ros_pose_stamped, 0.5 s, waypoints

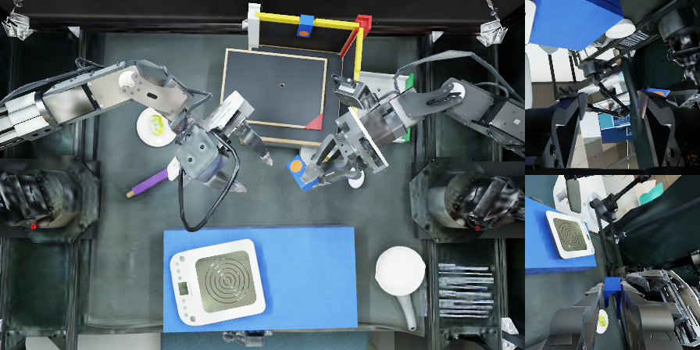R 29 -81 326, -47 80 -38, 23 53 82, 19. L 39 5 313, -50 -68 -53, 70 -68 22, 50. Camera -4 5 848, 8 -2 -100, 0 -100 2
right_pose: {position: {x: 0.0288, y: -0.0808, z: 0.3260}, orientation: {x: 0.020, y: -0.830, z: -0.486, w: 0.272}}
right_gripper: {position: 0.0191}
left_pose: {position: {x: 0.0392, y: 0.0054, z: 0.3133}, orientation: {x: 0.826, y: 0.290, z: -0.400, w: 0.272}}
left_gripper: {position: 0.0503}

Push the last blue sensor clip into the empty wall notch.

right_pose: {position: {x: 0.0035, y: -0.0563, z: 0.3066}, orientation: {x: 0.060, y: -0.810, z: -0.503, w: 0.295}}
right_gripper: {position: 0.0000}
left_pose: {position: {x: 0.0391, y: 0.0057, z: 0.3140}, orientation: {x: 0.826, y: 0.290, z: -0.399, w: 0.273}}
left_gripper: {position: 0.0519}
